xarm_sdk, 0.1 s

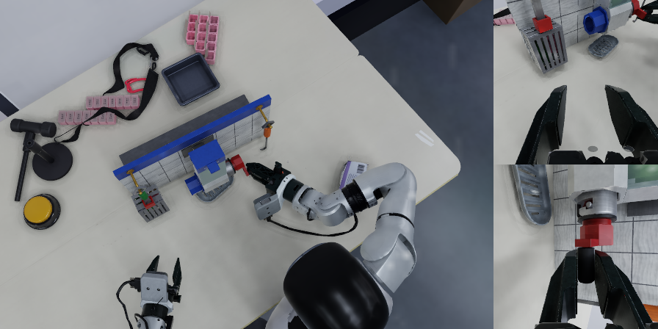R 327 -81 77, 90 33 -28, 31 -4 95, 13. L 259 188 109, 66 -62 -41, -68 -73 1, 39. Camera 80 115 1139, 23 -17 -96, -59 -81 0
right.set_servo_cartesian([327.0, -80.8, 77.5, 106.2, -7.9, 107.7])
right.set_gripper_position(136)
left.set_servo_cartesian([258.7, 188.2, 109.1, 179.0, -65.7, -42.1])
left.set_gripper_position(401)

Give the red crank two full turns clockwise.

right.set_servo_cartesian([329.4, -82.2, 96.5, 105.3, -7.3, 107.0])
right.set_gripper_position(0)
left.set_servo_cartesian([258.8, 188.1, 109.2, 179.0, -65.7, -42.1])
left.set_gripper_position(415)
